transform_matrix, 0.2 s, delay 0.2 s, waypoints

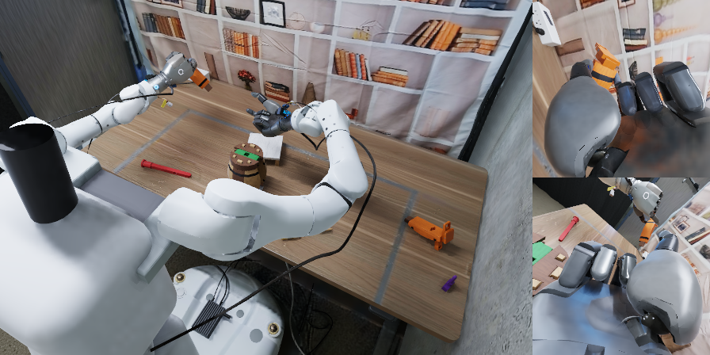R 619 61 273, -4 96 28, 1 -28 96, 63, tips -69 -127 233, -67 -204 232, -28 -136 138, -7 -141 132, 7 -152 120. L 715 411 281, 75 64 -15, 57 -53 63, 41, tips -68 142 222, -69 196 222, -32 148 126, -15 158 120, 5 162 111. Camera -231 -439 965, 60 31 -73, 46 -89 0
right matrix: -0.999 0.008 -0.038 0.619 -0.039 -0.278 0.960 0.061 -0.003 0.961 0.278 0.273; gripper: 0.063; thumb: -0.069 -0.127 0.233; index: -0.067 -0.204 0.232; middle: -0.028 -0.136 0.138; ring: -0.007 -0.141 0.132; little: 0.007 -0.152 0.120
left matrix: -0.321 0.572 0.755 0.715 0.559 -0.529 0.639 0.411 0.765 0.627 -0.149 0.281; gripper: 0.041; thumb: -0.068 0.142 0.222; index: -0.069 0.196 0.222; middle: -0.032 0.148 0.126; ring: -0.015 0.158 0.120; little: 0.005 0.162 0.111

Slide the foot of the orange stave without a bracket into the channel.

right matrix: -0.999 0.026 0.026 0.622 0.015 -0.369 0.929 0.071 0.034 0.929 0.368 0.280; gripper: 0.067; thumb: -0.069 -0.128 0.233
left matrix: -0.383 0.456 0.804 0.707 0.577 -0.561 0.593 0.367 0.721 0.691 -0.048 0.306; gripper: 0.000; thumb: -0.068 0.141 0.222; index: -0.068 0.195 0.222
